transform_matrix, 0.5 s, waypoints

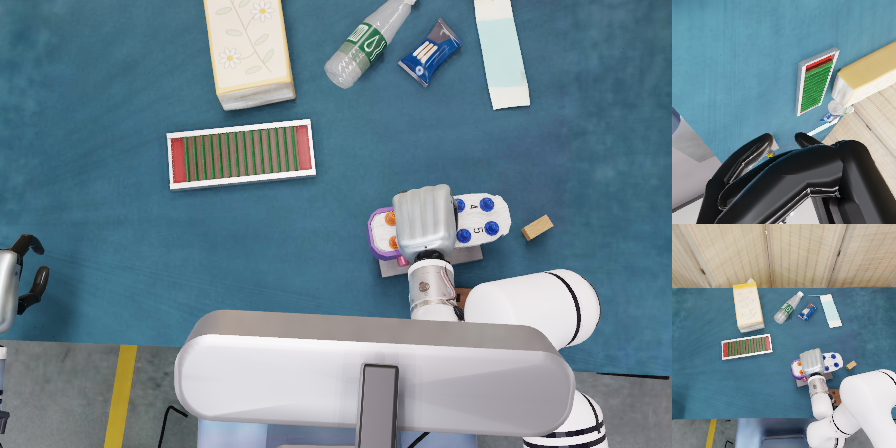R 390 -116 137, -4 17 -98, 98 18 -1, 57, tips -27 94 124, -41 139 140, -43 79 92, -54 79 74, -68 84 61. L 320 420 187, 42 -61 -67, 88 9 47, 18, tips 29 97 114, 53 115 133, 49 78 87, 63 78 74, 72 83 55. Camera 209 1 1117, 19 1 -98, 3 -100 0
right matrix: -0.181 0.983 -0.040 0.390 0.968 0.185 0.172 -0.116 0.176 -0.008 -0.984 0.137; gripper: 0.057; thumb: -0.027 0.094 0.124; index: -0.041 0.139 0.140; middle: -0.043 0.079 0.092; ring: -0.054 0.079 0.074; little: -0.068 0.084 0.061
left matrix: 0.223 0.878 0.423 0.320 0.789 0.093 -0.608 0.420 -0.573 0.469 -0.672 0.187; gripper: 0.018; thumb: 0.029 0.097 0.114; index: 0.053 0.115 0.133; middle: 0.049 0.078 0.087; ring: 0.063 0.078 0.074; little: 0.072 0.083 0.055

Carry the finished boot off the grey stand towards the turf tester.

right matrix: -0.124 0.989 -0.080 0.392 0.949 0.142 0.282 -0.097 0.290 -0.041 -0.956 0.145; gripper: 0.033
left matrix: 0.168 0.905 0.391 0.322 0.709 0.165 -0.686 0.402 -0.685 0.392 -0.613 0.187; thumb: 0.028 0.098 0.114; index: 0.053 0.114 0.133
